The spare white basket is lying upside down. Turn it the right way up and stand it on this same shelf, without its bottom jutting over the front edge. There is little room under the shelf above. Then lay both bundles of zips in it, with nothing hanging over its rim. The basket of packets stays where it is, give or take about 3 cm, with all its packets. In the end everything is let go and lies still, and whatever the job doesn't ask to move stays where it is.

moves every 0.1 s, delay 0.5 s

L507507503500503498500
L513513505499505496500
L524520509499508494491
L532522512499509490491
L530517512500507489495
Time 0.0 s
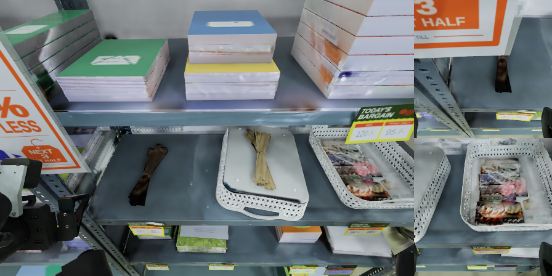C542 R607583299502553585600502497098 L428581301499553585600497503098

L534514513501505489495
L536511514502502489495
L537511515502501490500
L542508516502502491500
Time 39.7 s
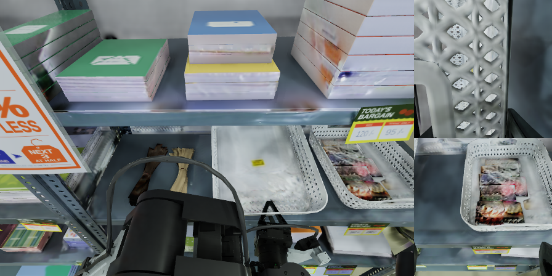C542 R607583299502553585600502497098 L536615312516502599505600497043

L497515497
L496514497
L496515498
L496516498
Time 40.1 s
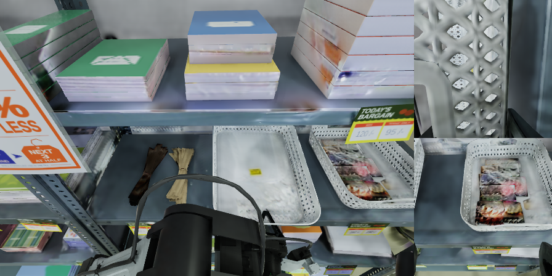C542 R607583299502553585600502497098 L535624311517502599498600498043

L496517499
L496514498
L497511498
L497509498
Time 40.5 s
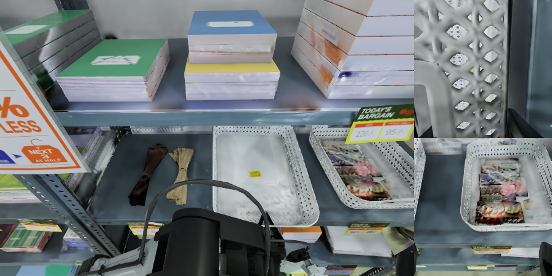C542 R607583299502553585600502497098 L535626311517502599499600498043

L496509498
L496509498500499500518
L496510498500499501518
L496508499500499501514
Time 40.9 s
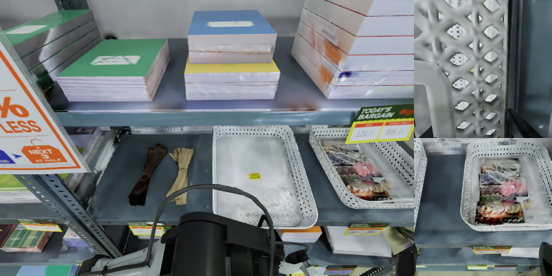C542 R607583299502553585600502497098 L535629311517502599500600498043

L497507498
L498505498
L499503498
hold
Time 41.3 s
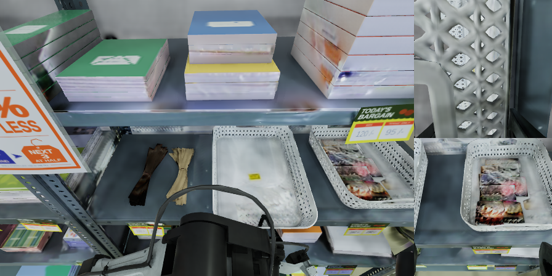C542 R607583299502553585600502497098 L535629311517502599501600498045

hold
hold
hold
hold
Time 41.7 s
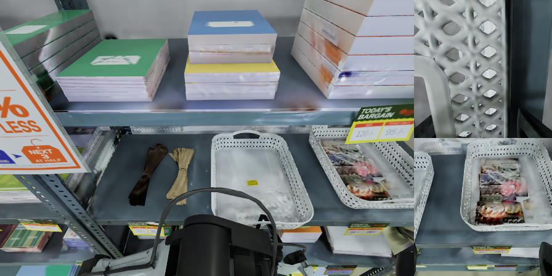C542 R607583299502553585600502497098 L534630311515502599500600498060

L504501489501503501500
L508501478501507501500
L510501471500509499500
L511498472499509496500
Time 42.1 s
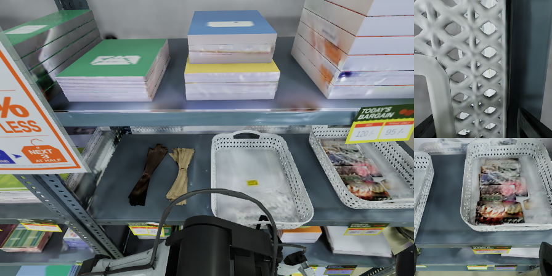C542 R607583299502553585600502497098 L534631310516502599501600498060

L507497480498506493500
L505497486497504490500
L503497493492502471500
L502497498486500452500
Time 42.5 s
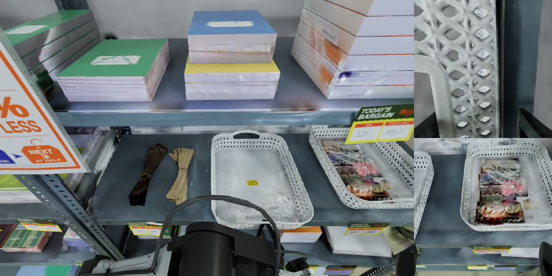C542 R607583299502553585600502497098 L535631306520502598501600498060

L501497500482499436500
L501497501479499428500
L501496501478499424500
L501497501477499422500
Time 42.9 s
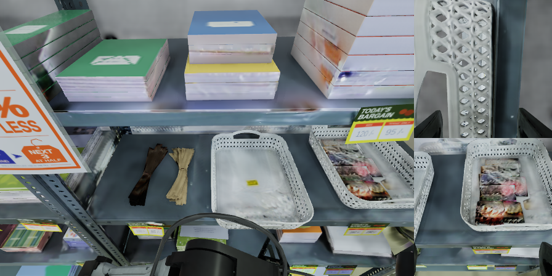C542 R607583299502553585600502497098 L537632299527502596509600496060

L499497504482498440500
L497496507487498458500
L494495512490496471500
L492492516491495476500
